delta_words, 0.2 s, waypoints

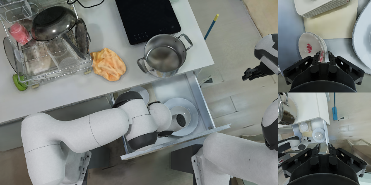R 500 972 370, -25 97 -4, 96 25 13, 30. L 73 1453 169, -44 89 -11, 87 45 19, 30. Camera 1126, 0 96 29, 100 0 0

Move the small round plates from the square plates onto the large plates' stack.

R right 0 tipaway 0 close 1 L right 10 up 30 tipaway 0 close 1
